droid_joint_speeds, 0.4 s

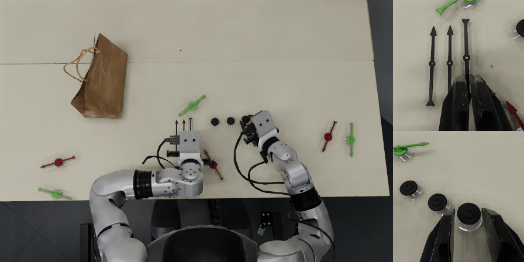R joints -18 -41 12 -13 40 43 10, 326 -135 26, 70 43 -57, 51 -86 -3, 24. L joints -55 31 -71 -23 -102 6 90, 265 23 27, 64 1 -77, -1 -100 -1, 3. Camera 149 7 860, 18 0 -98, -2 -100 0

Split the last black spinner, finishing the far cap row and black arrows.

[0.01, 0.01, 0.02, 0.06, -0.02, -0.06, 0.02, 1.00, 0.02, -0.01, -0.04, 0.05, 0.06, -0.02, -0.04, 1.00]
